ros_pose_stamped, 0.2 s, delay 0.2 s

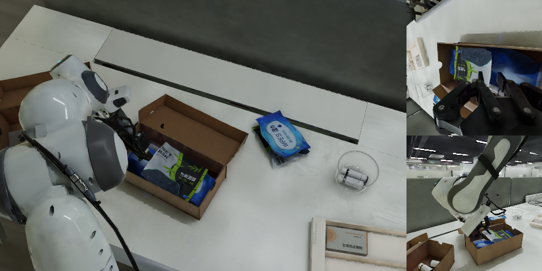R 498 201 108, -14 -62 -77, 12 76 -64, 27. Camera -11 -160 1253, 47 17 -86, 34 -94 0
pose: {position: {x: 0.4980, y: 0.2013, z: 0.1084}, orientation: {x: -0.081, y: -0.937, z: 0.335, w: 0.048}}
gripper: {position: 0.0274}

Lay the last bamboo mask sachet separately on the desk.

pose: {position: {x: 0.5061, y: 0.1858, z: 0.0902}, orientation: {x: -0.082, y: -0.936, z: 0.340, w: 0.032}}
gripper: {position: 0.0283}
